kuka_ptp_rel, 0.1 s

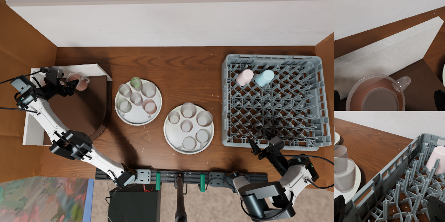R joints -64 82 47 -79 -73 -114, 215 -334 207, 83 50 -25, 52 -85 0, 72. L joints 45 135 135 -65 51 56, 462 538 235, 74 -34 -58, -41 -91 1, 83. Camera 146 7 1042, 20 7 -98, 3 -100 -6

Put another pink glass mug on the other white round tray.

R: GRIP(72.7)
L: PTP_REL {A1 0.01, A2 -0.03, A3 -1.21, A4 1.26, A5 -0.05, A6 0.01}
L: GRIP(83.3)
